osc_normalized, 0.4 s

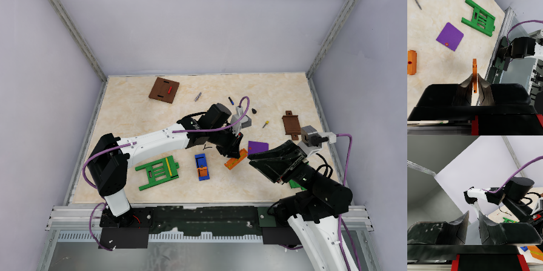R 93 -136 372, 34 81 49, 80 2 -59, 24. L 203 -125 151, -2 -78 -63, -83 -34 44, 10. Camera -108 -19 862, 48 3 -88, 0 -100 -3

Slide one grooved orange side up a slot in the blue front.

[-0.002, 0.001, -0.002, -0.001, 0.006, 0.002, 0.45, -0.070, 0.025, -0.225, 0.313, -0.185, -0.223, 1.00]
